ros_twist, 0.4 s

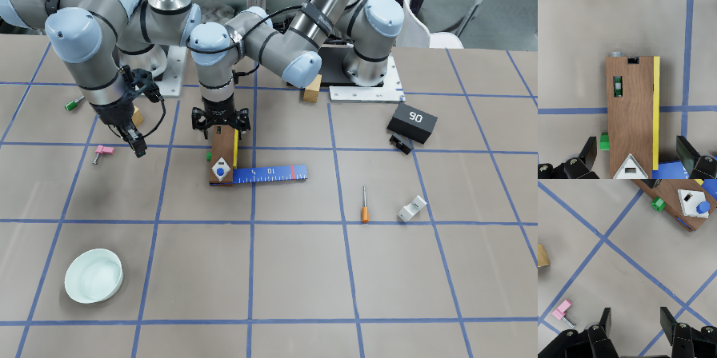R 419 -286 152, 0 0 -100, 76 65 0, 59. L 331 -85 71, 1 1 -100, 1 100 1, 87. Camera 891 -2 803, -51 5 -86, 1 100 5

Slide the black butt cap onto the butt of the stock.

right_twist: {linear: {x: 0.000, y: 0.000, z: 0.000}, angular: {x: 0.00, y: 0.00, z: 0.00}}
right_gripper: {position: 0.059}
left_twist: {linear: {x: -0.002, y: -0.001, z: -0.001}, angular: {x: 0.00, y: 0.00, z: 0.00}}
left_gripper: {position: 0.087}
